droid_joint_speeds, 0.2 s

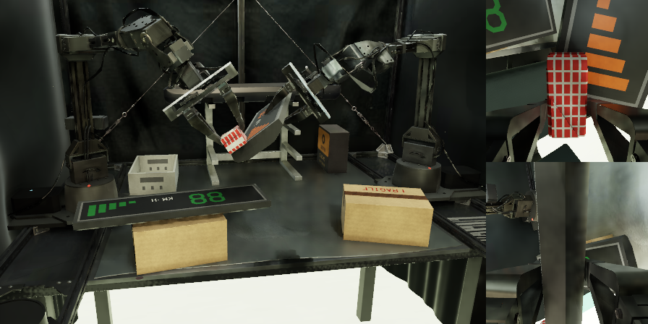R joints 34 5 0 -47 59 158, -163 14 284, 24 74 -62, -17 -60 -78, 30. L joints -57 4 -7 27 72 -143, -329 133 289, -7 -57 -82, -5 -81 58, 38. Camera -1068 220 459, 95 -14 -29, -15 -99 0

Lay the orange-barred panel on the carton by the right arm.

[0.01, 0.00, 0.02, -0.01, -0.01, 0.01, 1.00, 0.17, -0.21, 0.24, -0.06, -0.11, 0.15, 1.00]
